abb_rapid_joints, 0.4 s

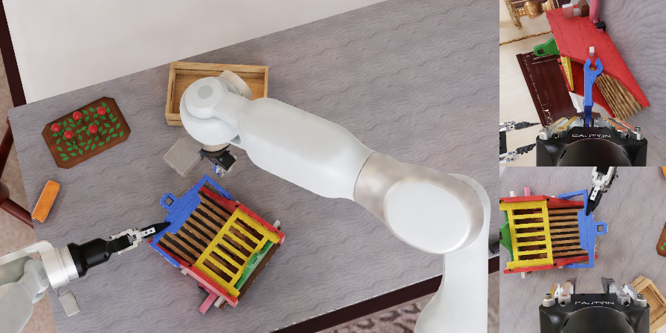R joints 55 79 -95 68 38 -9 -69, 581 -15 274, 7 5 -100, 82 56 9, 41. L joints -32 -47 113 -71 43 -18 -63, 519 97 164, 19 -97 -17, 27 22 -94, 10. Camera 164 15 1458, 32 -8 -95, -25 -97 0
T_ROB_R: MoveAbsJ [55.2,78.5,-94.8,68.1,37.5,-9.4,-68.5], vmax, fine, tool0;
T_ROB_R: g_MoveTo 41.4;
T_ROB_L: MoveAbsJ [-32.1,-47.1,112.8,-71.2,42.9,-18.1,-62.9], vmax, fine, tool0;
T_ROB_L: g_MoveTo 9.9;

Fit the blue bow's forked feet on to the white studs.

T_ROB_R: g_MoveTo 42.1;
T_ROB_L: MoveAbsJ [-31.9,-46.8,112.8,-73.0,42.6,-16.9,-61.9], vmax, fine, tool0;
T_ROB_L: g_MoveTo 0.0;
